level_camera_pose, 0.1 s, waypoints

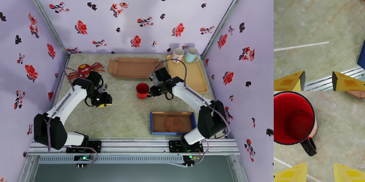R 131 826 494, -23 90 38, 88 2 47, 33. L -165 811 392, 41 91 2, 91 -41 5, 34. Camera 949, 1 86 51, 100 -1 0
R533707374477590538588502547033 L459703348541591502591459505034

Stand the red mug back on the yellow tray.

R526704382471583548586501552034
